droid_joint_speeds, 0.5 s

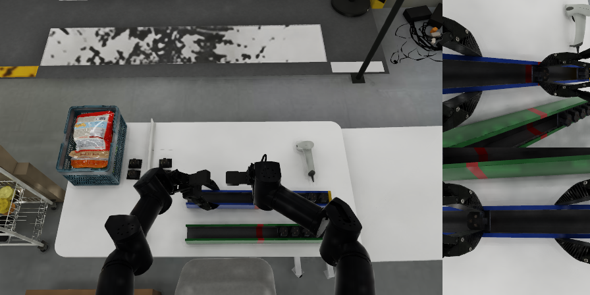R joints -56 -19 79 -68 13 50 65, 493 -130 68, 0 1 -100, 100 -5 0, 32. L joints -56 11 -80 -23 19 -12 -55, 502 27 47, -3 -62 -79, -100 4 0, 62. Camera 70 6 1362, 45 0 -90, -4 -100 -1

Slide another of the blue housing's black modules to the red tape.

[-0.01, 0.07, 0.01, 0.05, 0.00, 0.02, 0.00, 1.00, 0.00, 0.00, 0.00, 0.00, 0.00, 0.00, 0.00, 0.77]
